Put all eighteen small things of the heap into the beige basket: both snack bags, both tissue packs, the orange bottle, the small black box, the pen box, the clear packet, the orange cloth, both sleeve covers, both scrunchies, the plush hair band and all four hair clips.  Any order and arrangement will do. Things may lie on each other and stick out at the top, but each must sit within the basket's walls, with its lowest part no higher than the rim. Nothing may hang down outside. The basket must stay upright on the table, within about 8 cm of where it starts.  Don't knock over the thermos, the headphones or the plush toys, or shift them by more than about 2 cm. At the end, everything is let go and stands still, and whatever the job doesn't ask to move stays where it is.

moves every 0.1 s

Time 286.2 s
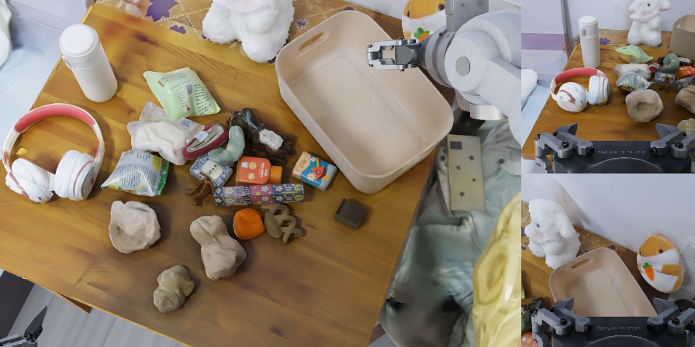C570 R554709373489584553599503516102e603608263 L414745295520559578596504473102e409697145

R497509490499497497494
R493518481497493494494
R490526474495490492487
R489526473495489491489
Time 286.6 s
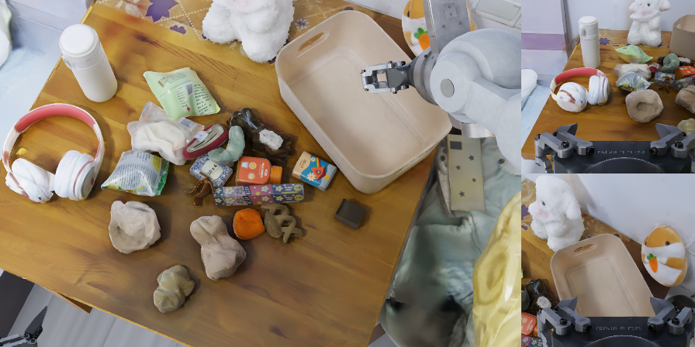C570 R552716366491587548597496526092e601608263 L414745295520559578596504473102e409697145

R492523477496492493493e481487505
R491523477495491493490e477485506
R493523476495488490491
R494518482496491493493
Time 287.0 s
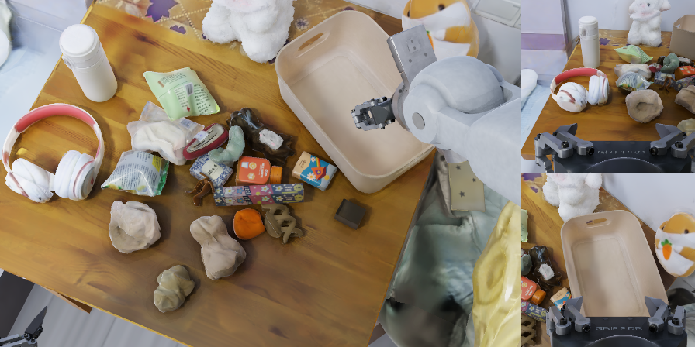C570 R549724358494591542591488539081e594604266 L414745295520559578596504473102e409697145

R493519480495491494490e479491507
R493523477494488492492e471489509
R495516483496492493494
R496517483496492493491
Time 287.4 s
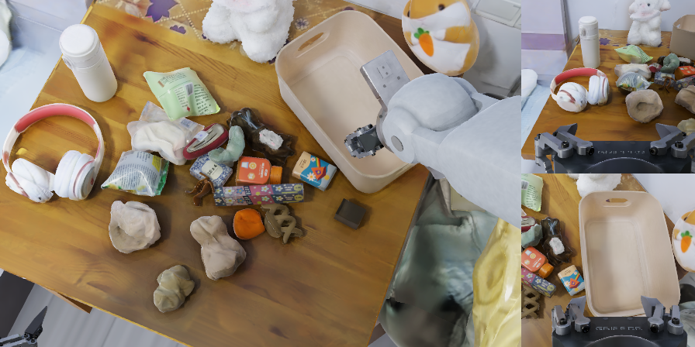C570 R547731351498593536584483551072e586601269 L414745295520559578596504473102e409697145

R494522479494488492492
R490529473492485492487e474500513
R491529474492485492491e472501513
R494529475492485491491
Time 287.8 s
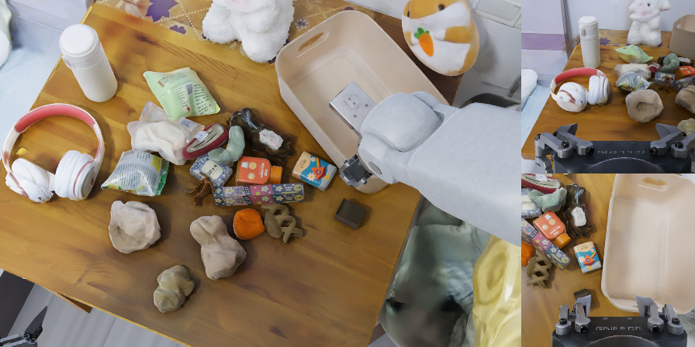C570 R544741341502596526570480569059e578602273 L414745295520559578596504473102e409697145

R494531476492486492494
R496520485495492495500
R496521487495491496500
R495526485494488495500
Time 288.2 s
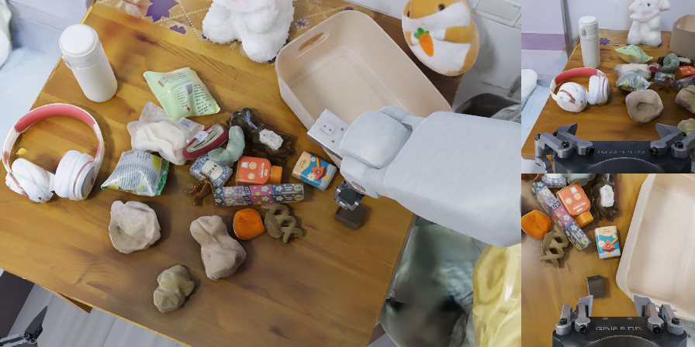C570 R542750335506598519556481580055e572605278 L414745295520559578596504473102e409697145

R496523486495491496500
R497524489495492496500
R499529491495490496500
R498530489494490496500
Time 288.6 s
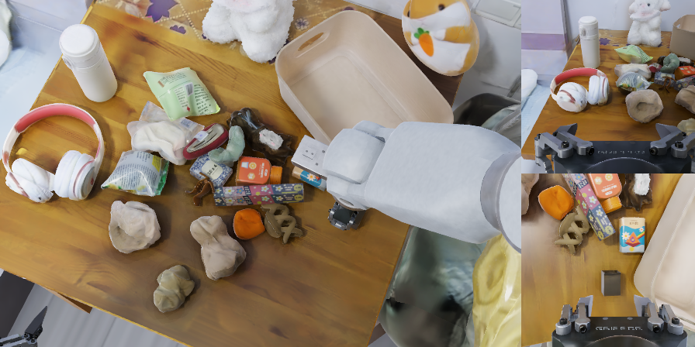C570 R541761330509599512544485589055e567612283 L414745295520559578596504473102e409697145

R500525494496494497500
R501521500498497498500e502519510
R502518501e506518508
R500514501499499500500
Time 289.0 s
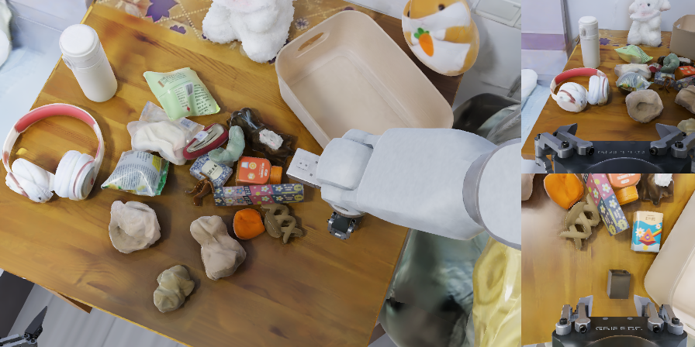C570 R541768329511599510539487591055e566618287 L414745295520559578596504473102e409697145

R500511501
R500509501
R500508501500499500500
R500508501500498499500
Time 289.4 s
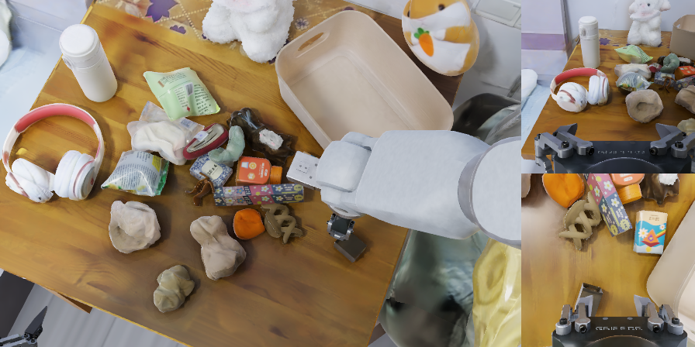C570 R541772330511599509538487592055e566621288 L414745295520559578596504473102e409697145

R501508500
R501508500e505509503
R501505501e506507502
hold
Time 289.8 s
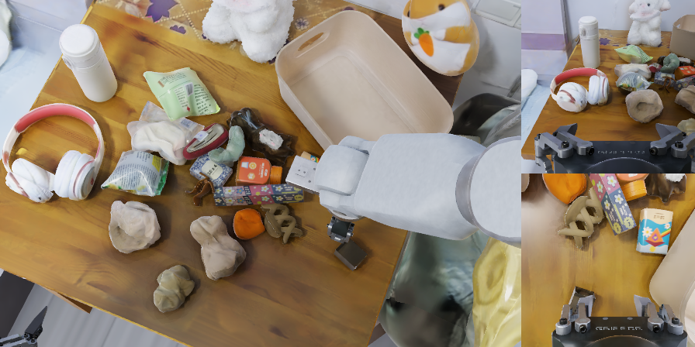C570 R542774329512599509537487592055e567624289 L414745295520559578596504473102e409697145

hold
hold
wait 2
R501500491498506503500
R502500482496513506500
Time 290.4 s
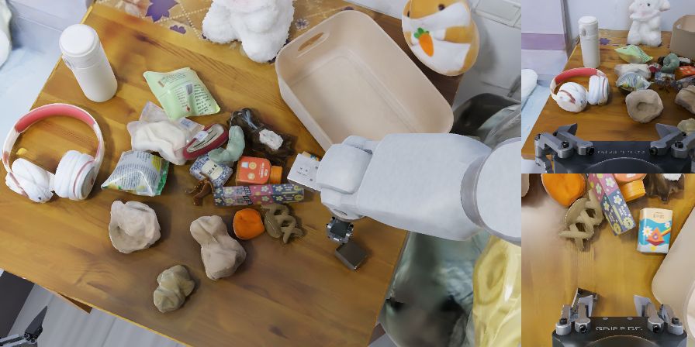C570 R542774327510599507543490590055e569624289 L414745295520559578596504473102e409697145

R504501478495515506500
R503500481496512505500
R502500485496510504500
R501500491498506502500e500496499
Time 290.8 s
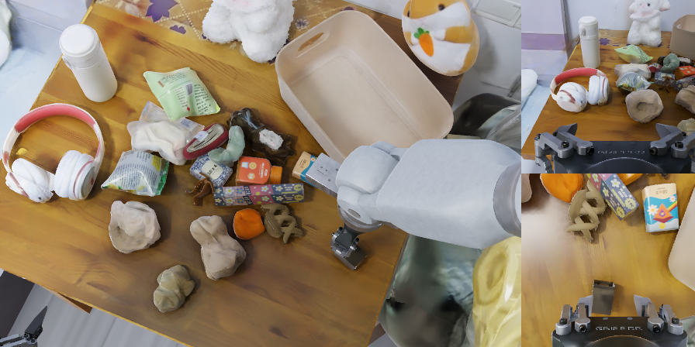C570 R542775321504600500558498582055e575624287 L414745295520559578596504473102e409697145

R500500493499504502500e497496499
R501500492498504501500
R502500491497505501500
R502500492498506502500
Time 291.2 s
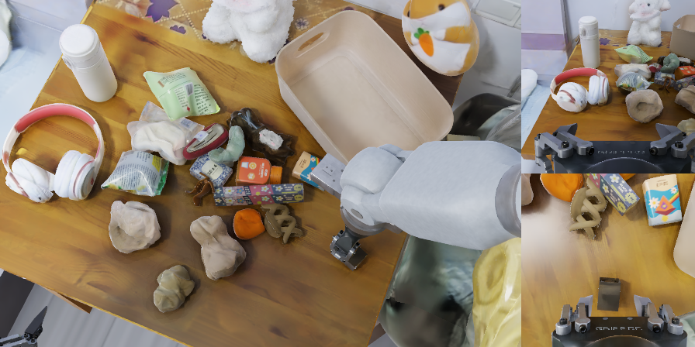C570 R542775318502600498562500578055e575623287 L414745295520559578596504473102e409697145

R502501492498506502500
R502501491498505502500e501497499
R502500494499503501500e497496499
R502500497
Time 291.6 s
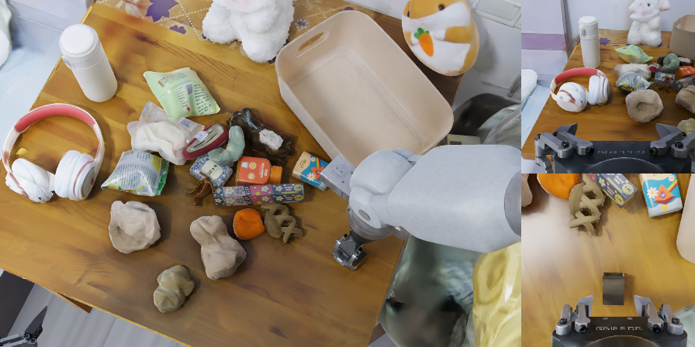C570 R543775316499600496568504574055e577623286 L414745295520559578596504473102e409697145

hold
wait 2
R500503499
R500506498
R500506498
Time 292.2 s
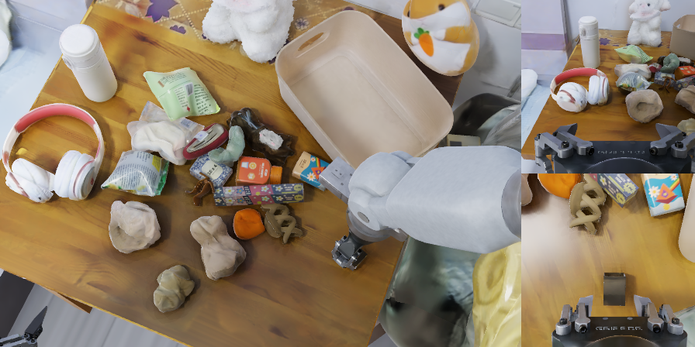C570 R543776315499600496568504574055e576623287 L414745295520559578596504473102e409697145

R500507499
R500507500
R500507499
R500506500
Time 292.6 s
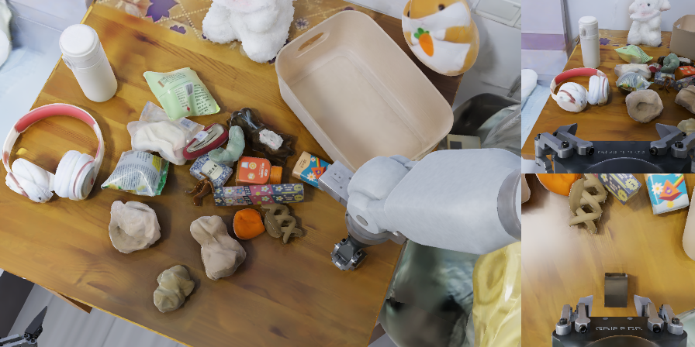C570 R543778315499600496568504574055e576625288 L414745295520559578596504473102e409697145

R500507501
R500507501
R500507500
R500507500
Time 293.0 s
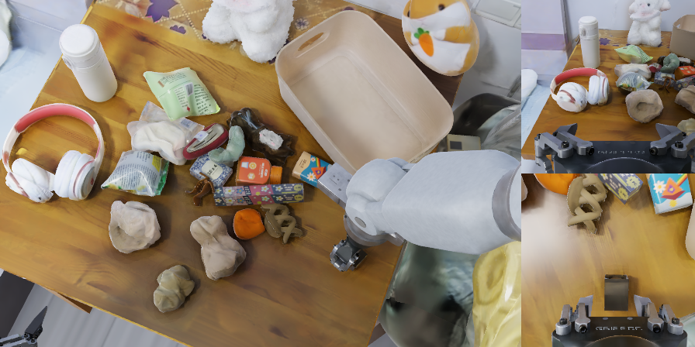C570 R543781315499600496568504574055e576627288 L414745295520559578596504473102e409697145

R501507500
R501507500
R501507501
R500506500
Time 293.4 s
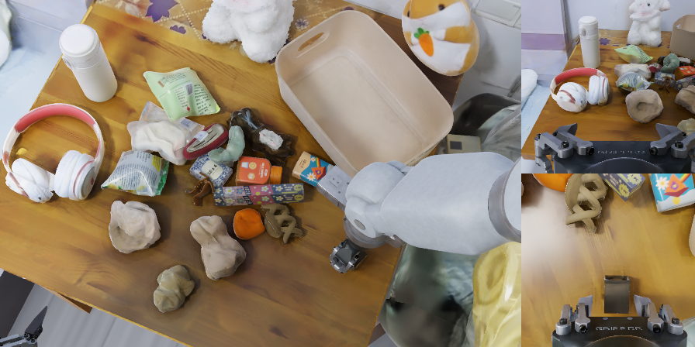C570 R543784315499600496568504574055e575630289 L414745295520559578596504473102e409697145

R500507501
R500508500
R500507500
R501506500
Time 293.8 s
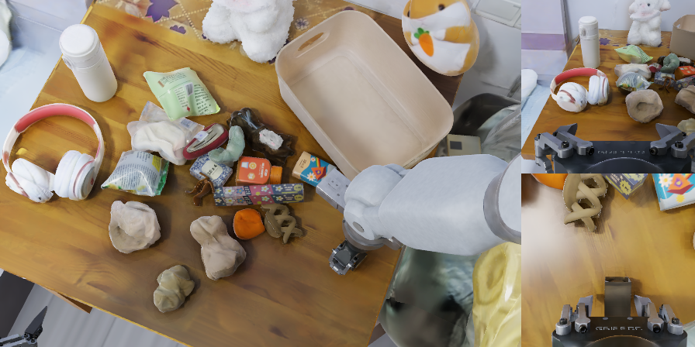C570 R543786315499600496568504574055e575632290 L414745295520559578596504473102e409697145

R501507501
R501507501
R500507500e504509501
R500500500
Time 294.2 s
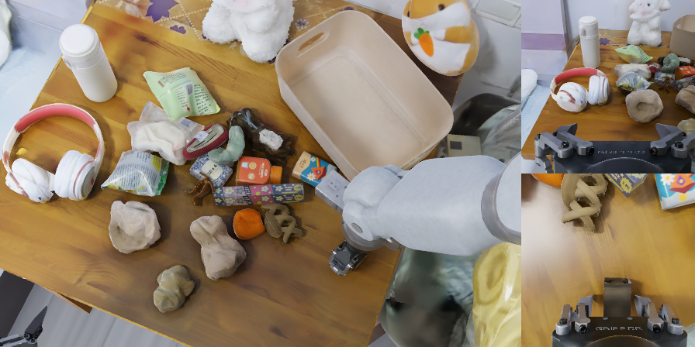C570 R543788315499600496567504574055e575633290 L414745295520559578596504473102e409697145

hold
hold
hold
R500496499
R500492499
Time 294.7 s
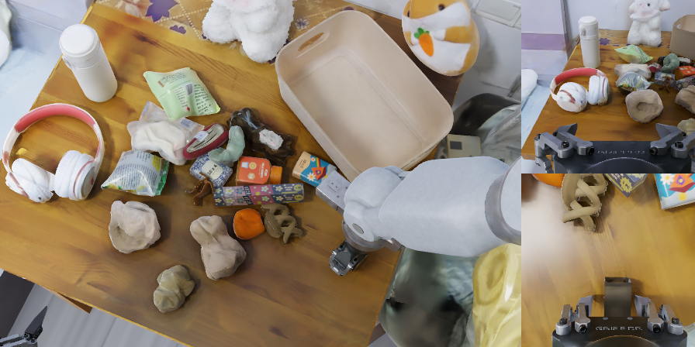C570 R543787315499600496567504574055e576633290 L414745295520559578596504473102e409697145

R500493501500500500460
R500497501500500500460
R500499500500500500460
R500499500500500500469
